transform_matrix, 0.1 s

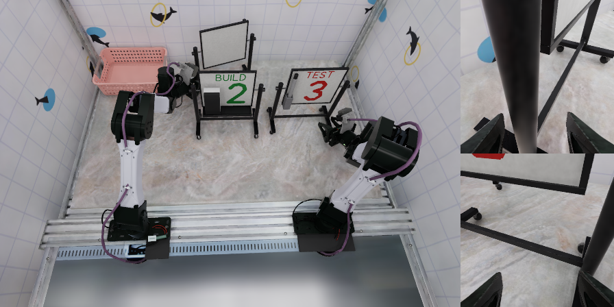R 364 -376 78, 87 41 -28, 42 -91 -2, 59. L 597 115 77, 70 -66 -27, -68 -73 2, 47. Camera -200 29 881, 48 -3 -88, -4 -100 2
right matrix: 0.258 0.421 0.870 0.364 0.101 -0.907 0.409 -0.376 0.961 -0.017 -0.276 0.078; gripper: 0.059
left matrix: 0.210 -0.684 0.698 0.597 -0.175 -0.729 -0.662 0.115 0.962 0.017 -0.273 0.077; gripper: 0.047

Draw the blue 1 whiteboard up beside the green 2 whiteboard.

right matrix: 0.258 0.422 0.869 0.364 0.101 -0.907 0.410 -0.376 0.961 -0.018 -0.276 0.078; gripper: 0.058
left matrix: 0.216 -0.663 0.717 0.600 -0.177 -0.749 -0.639 0.118 0.960 0.011 -0.279 0.075
